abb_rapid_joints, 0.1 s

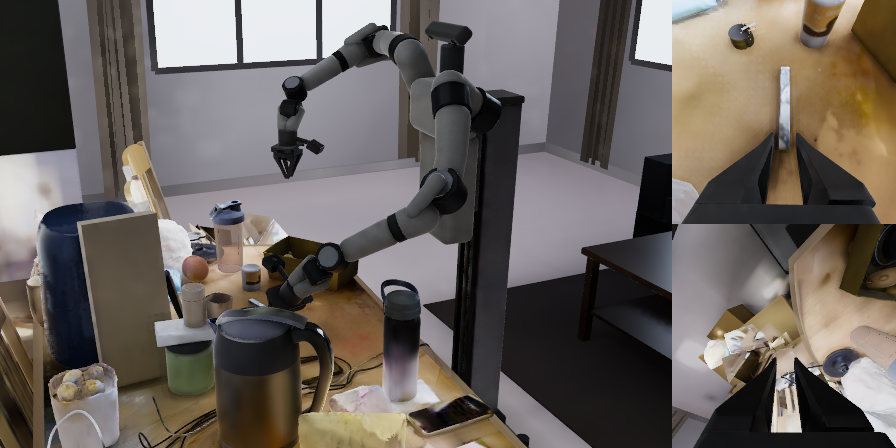R joints -64 92 -74 -104 -28 -40 -52, 306 -384 212, 0 1 -100, 66 75 1, 21. L joints -31 38 -53 -77 19 9 -37, 485 101 17, 23 -63 -74, -94 -35 1, 28. Camera 913 1703 845, -32 -88 -34, -94 34 0
T_ROB_R: MoveAbsJ [-63.8,91.6,-73.6,-104.0,-27.8,-40.3,-52.0], vmax, fine, tool0;
T_ROB_R: g_MoveTo 21.2;
T_ROB_L: MoveAbsJ [-30.8,38.1,-52.7,-76.8,19.4,8.9,-36.9], vmax, fine, tool0;
T_ROB_L: g_MoveTo 27.5;

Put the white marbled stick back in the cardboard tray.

T_ROB_R: g_MoveTo 21.1;
T_ROB_L: MoveAbsJ [-30.5,37.8,-52.5,-76.6,19.1,8.7,-36.5], vmax, fine, tool0;
T_ROB_L: g_MoveTo 28.3;
